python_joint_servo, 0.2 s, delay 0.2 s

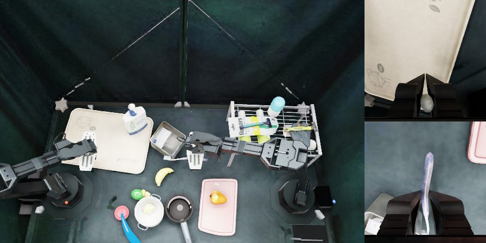R joints -21 20 1 -1 69 161, 142 -49 58, 2 -1 -100, -100 -2 -2, 10. L joints 39 -31 59 19 62 -150, 149 375 54, 23 16 -96, -97 2 -23, 2. Camera -297 3 1304, 44 0 -90, 3 -100 1
right.servo_j([-0.363, 0.357, 0.015, -0.020, 1.209, 2.810])
right.gripper.move(0.010)
left.servo_j([0.687, -0.544, 1.037, 0.330, 1.085, -2.615])
left.gripper.move(0.002)

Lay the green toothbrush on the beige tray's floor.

right.servo_j([-0.369, 0.389, 0.044, -0.003, 1.155, 2.801])
right.gripper.move(0.003)
left.servo_j([0.699, -0.456, 1.102, 0.354, 0.989, -2.666])
left.gripper.move(0.000)
